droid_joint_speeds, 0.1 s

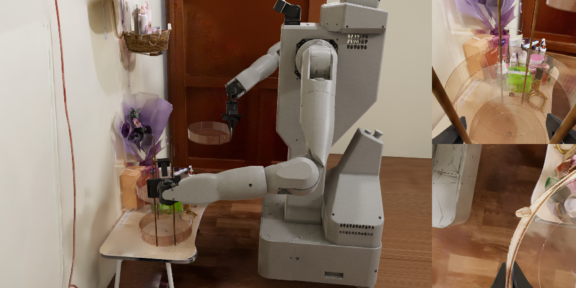R joints -60 -77 91 126 -15 -28 49, 356 -213 556, -3 37 -93, 98 17 4, 6. L joints 2 43 0 -78 26 -4 76, 548 380 541, 34 -90 -29, -94 -35 0, 76. Camera 145 1791 1233, 13 -93 -34, -99 -14 0

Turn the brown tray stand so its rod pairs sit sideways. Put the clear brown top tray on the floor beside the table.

[0.16, -0.14, 0.12, -0.16, -0.02, 0.23, -0.33, 1.00, 0.23, 0.01, -0.15, 0.23, 0.04, -0.11, 0.26, 0.22]
